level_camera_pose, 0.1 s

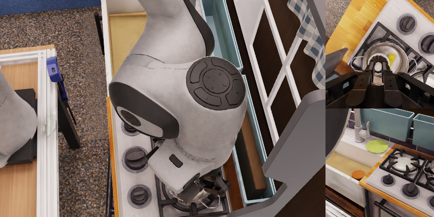R 61 725 252, 0 100 0, -68 0 73, 13. Camera 803, 0 88 48, 100 0 0
R515681313500600500432500573013

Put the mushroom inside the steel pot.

R515682313500600500432500573000
